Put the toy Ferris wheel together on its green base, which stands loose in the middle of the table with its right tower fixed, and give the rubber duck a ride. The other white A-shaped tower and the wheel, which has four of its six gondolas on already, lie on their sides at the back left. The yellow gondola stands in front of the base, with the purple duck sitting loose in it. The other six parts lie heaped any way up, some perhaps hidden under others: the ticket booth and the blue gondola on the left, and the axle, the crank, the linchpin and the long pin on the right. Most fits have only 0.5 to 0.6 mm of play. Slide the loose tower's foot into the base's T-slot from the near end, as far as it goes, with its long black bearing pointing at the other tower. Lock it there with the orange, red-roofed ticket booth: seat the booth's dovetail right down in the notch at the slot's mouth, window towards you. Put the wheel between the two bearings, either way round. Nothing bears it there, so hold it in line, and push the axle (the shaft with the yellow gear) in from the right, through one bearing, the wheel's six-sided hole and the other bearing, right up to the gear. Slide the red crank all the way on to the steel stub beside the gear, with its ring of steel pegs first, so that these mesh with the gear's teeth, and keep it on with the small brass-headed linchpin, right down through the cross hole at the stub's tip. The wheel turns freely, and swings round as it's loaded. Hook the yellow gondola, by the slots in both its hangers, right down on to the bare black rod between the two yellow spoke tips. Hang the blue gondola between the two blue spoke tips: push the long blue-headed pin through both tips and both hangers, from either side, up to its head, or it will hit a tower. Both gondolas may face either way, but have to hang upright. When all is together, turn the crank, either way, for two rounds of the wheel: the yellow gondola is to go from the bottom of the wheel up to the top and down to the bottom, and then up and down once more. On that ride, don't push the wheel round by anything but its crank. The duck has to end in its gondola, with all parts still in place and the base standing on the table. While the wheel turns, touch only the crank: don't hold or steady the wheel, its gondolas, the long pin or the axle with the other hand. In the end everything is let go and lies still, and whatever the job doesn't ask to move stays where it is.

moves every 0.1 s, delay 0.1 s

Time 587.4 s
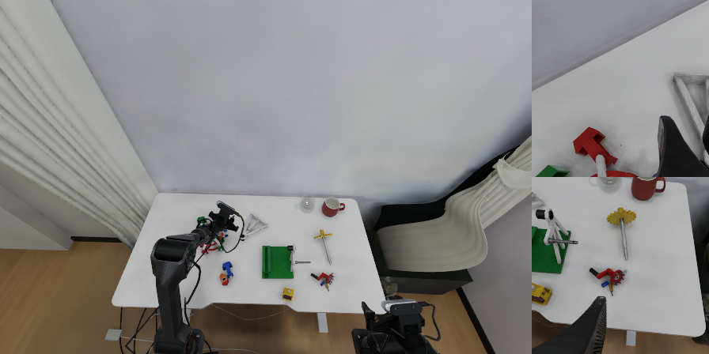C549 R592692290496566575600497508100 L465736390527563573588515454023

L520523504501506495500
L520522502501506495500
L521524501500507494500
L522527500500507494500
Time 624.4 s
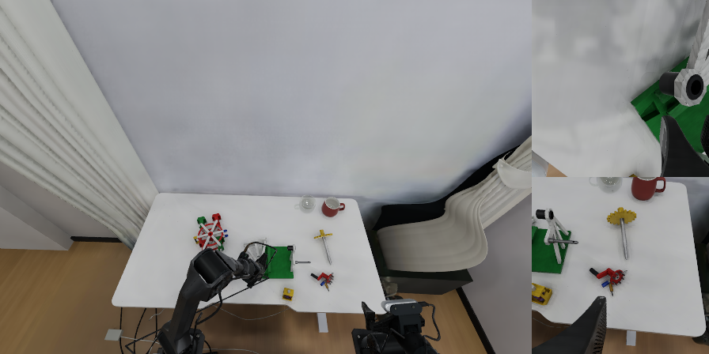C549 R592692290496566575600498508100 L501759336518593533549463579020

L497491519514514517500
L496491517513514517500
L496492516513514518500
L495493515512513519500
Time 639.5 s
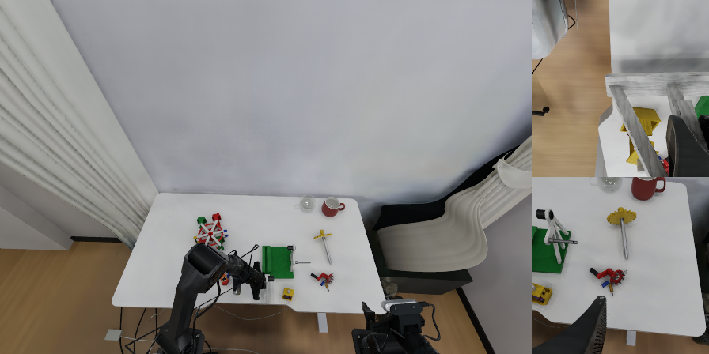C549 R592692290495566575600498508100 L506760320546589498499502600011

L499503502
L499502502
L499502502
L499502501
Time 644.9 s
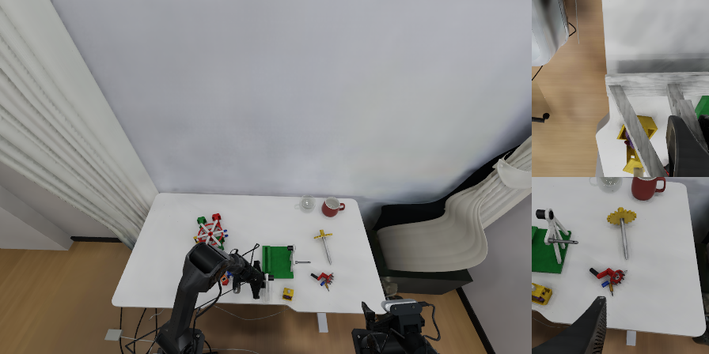C549 R592692290495566575600498508100 L505761321543590498500503600011

L501500501
L501501502
L501501503
L501501503
L500501502
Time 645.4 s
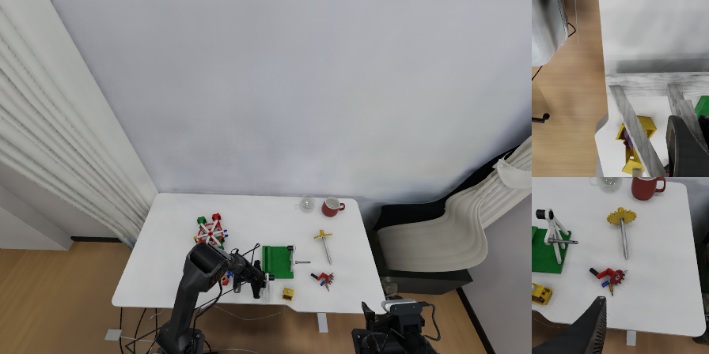C549 R592692290495566575600498508100 L506762321543590498500502600011

hold
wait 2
L499500502
L498501503
L498501504
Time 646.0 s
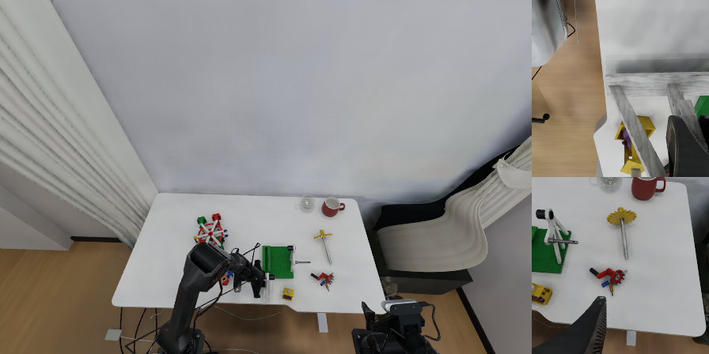C549 R592692290495566575600498508100 L506762322543590498501502600011

L498500504
L498500504
L498500504
L499500504
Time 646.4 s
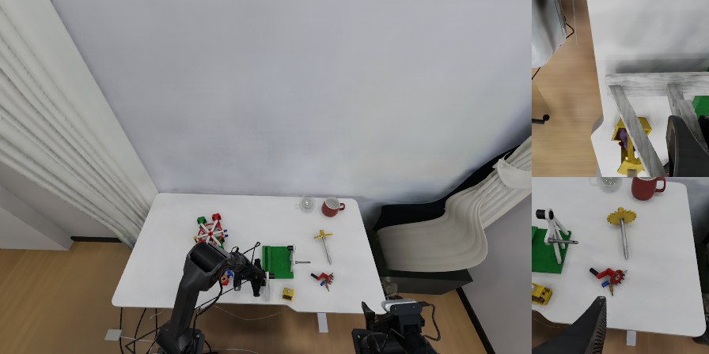C549 R592692290495566575600498508100 L506762323543590498501502600011

L499500504
L499500506
L498500507
L498500508
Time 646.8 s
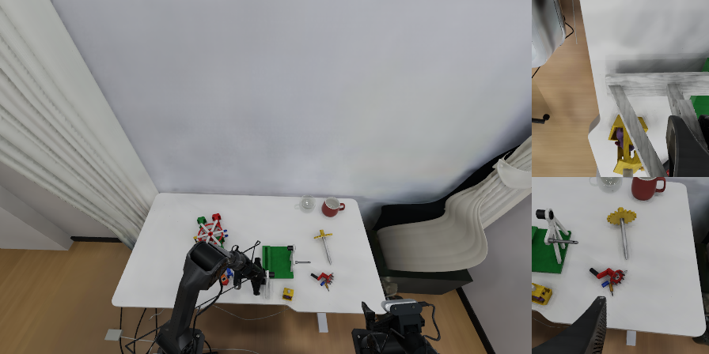C549 R592692290495566575600498508100 L506762325543590498501502600011

L498500508
L499500506
L499500503
hold
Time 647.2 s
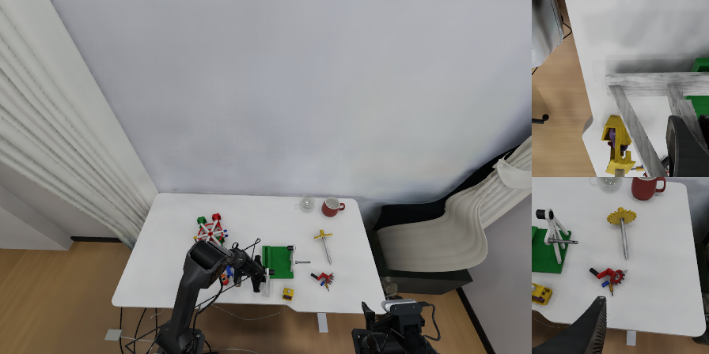C549 R592692290495566575600498508100 L506762327543590498501502600011

hold
hold
L499500500499499500514
hold
hold
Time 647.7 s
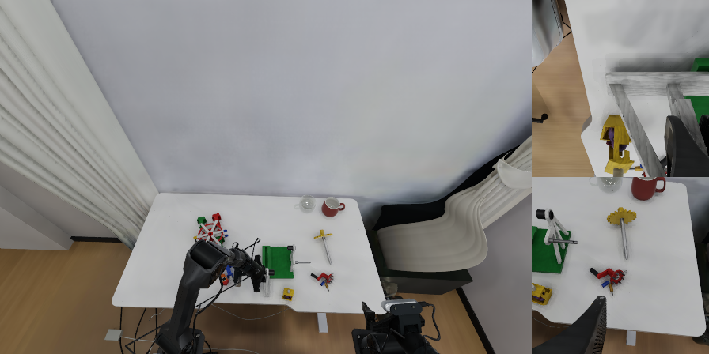C549 R592692290495566575600498508100 L505762327543590498500503600018

L500500500500500500490
L500500499500501500489
L500500499500501500495
hold
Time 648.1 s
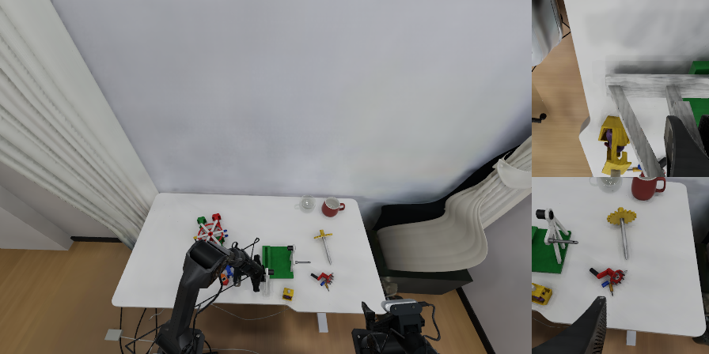C549 R592692290495566575600498508100 L505762327543590498500503600014

hold
hold
L500499509
L500499517
L500499524
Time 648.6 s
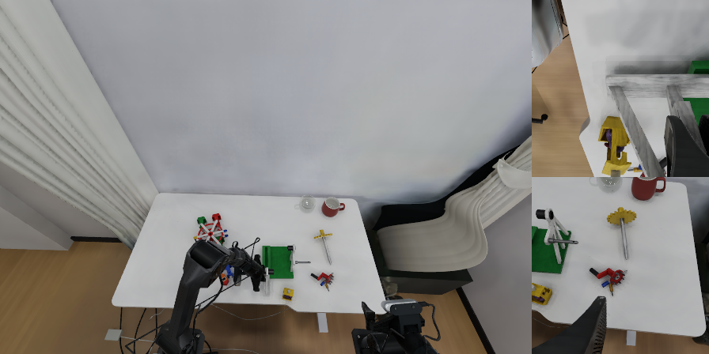C549 R592692290495566575600498508100 L505762328543590497501503600014

L499499526
L499500526
L499500525
L499499525
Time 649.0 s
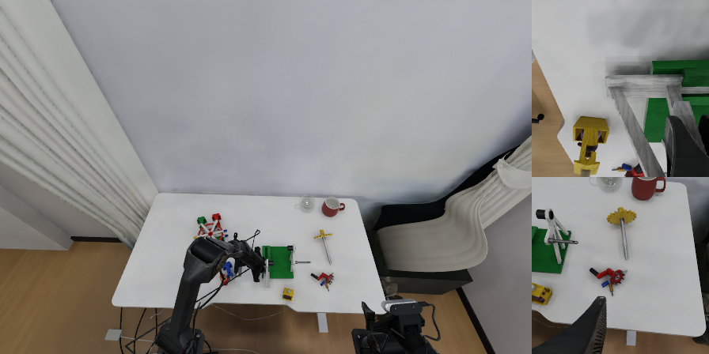C549 R592692290495566575600498508100 L505762337543590497501503600014

L499499525501500500500
L499499524
L499499521
L499499517
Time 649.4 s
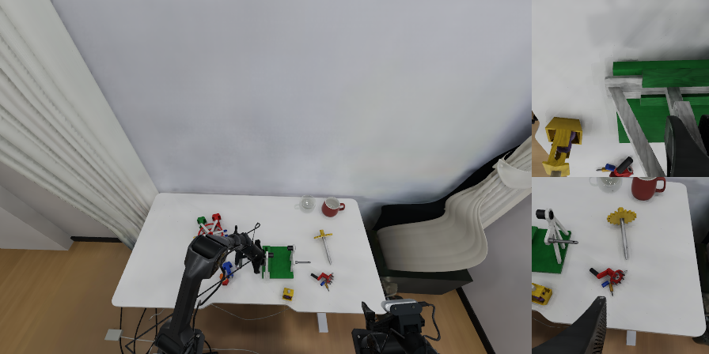C549 R592692290495566575600498508100 L505762346543590498501502600014

L499499514
L499499512
L500499509
L500499508
